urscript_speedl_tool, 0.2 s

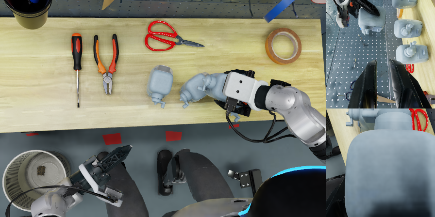R 270 718 121, -50 82 28, 27 -17 95, 60. L 55 732 -17, 81 0 59, 0 100 0, 15. Camera 876, 18 98 10, 98 -18 0

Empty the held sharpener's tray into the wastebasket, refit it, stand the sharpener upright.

speedl(in_tool([-0.068, 0.074, -0.022, -0.40, 0.00, 0.57]), a=5) # right
rq_move(194) # right
speedl(in_tool([0.000, 0.000, 0.000, 0.00, 0.00, 0.00]), a=5) # left
rq_move(205) # left
